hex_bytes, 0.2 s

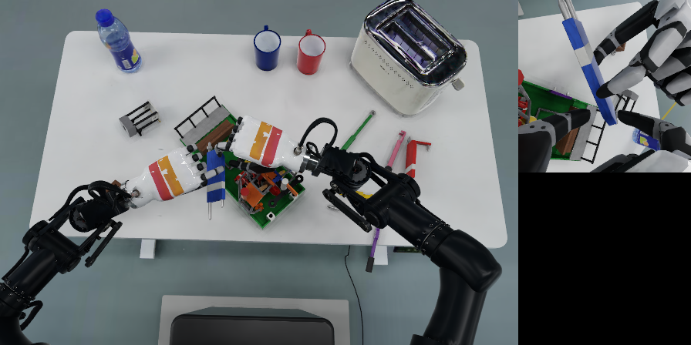R -68 766 261, -71 71 3, -68 -68 28, 25, tips -8 108 204, -9 156 207, -16 119 145, -37 123 145, -55 128 144. L -97 782 234, 63 70 34, 67 -71 21, 51, tips -16 109 186, -12 186 187, 1 134 131, 21 141 129, 39 150 128. Camera 1023, 0 96 29, 100 0 0

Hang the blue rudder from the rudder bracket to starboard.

7F67FB84D80A7F97FAC5F800800800800800800800800800800800800800800800800800800800800800F76800800800800800800800800800800800800800800800
